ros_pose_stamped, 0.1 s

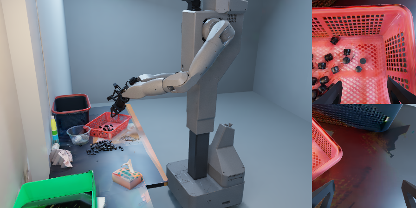R 598 -295 139, 77 -8 -63, 2 -99 15, 89. L 644 -112 99, 36 -38 -85, -72 -69 1, 58. Base. Camera 1084 1792 884, -35 -87 -34, -93 37 0
right_pose: {position: {x: 0.5979, y: -0.2948, z: 0.1388}, orientation: {x: 0.902, y: 0.040, z: 0.425, w: 0.064}}
right_gripper: {position: 0.0892}
left_pose: {position: {x: 0.6445, y: -0.1124, z: 0.0988}, orientation: {x: 0.886, y: -0.375, z: 0.250, w: 0.110}}
left_gripper: {position: 0.0584}
base: {forward: 0.0000, left: 0.0000, turn_left: 0.000}

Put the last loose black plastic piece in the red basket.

right_gripper: {position: 0.0891}
left_pose: {position: {x: 0.6381, y: -0.1041, z: 0.1233}, orientation: {x: 0.885, y: -0.376, z: 0.251, w: 0.111}}
left_gripper: {position: 0.0900}
base: {forward: -0.0001, left: 0.0001, turn_left: 0.000}
